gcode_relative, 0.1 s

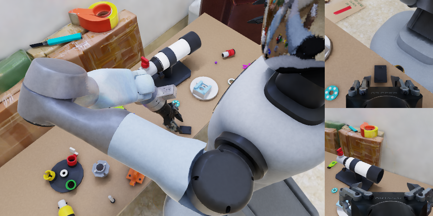R 304 -436 774, 75 34 -57, 42 -91 1, 103. L 255 -30 495, -39 -31 -86, -63 78 0, 48. Camera -15 357 1415, 36 -37 -86, -72 -70 0

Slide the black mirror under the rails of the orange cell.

T2 G91 G1 X-0.7 Y-0.2 Z-1.1 A0.0 B0.0 C0.0 S48.2
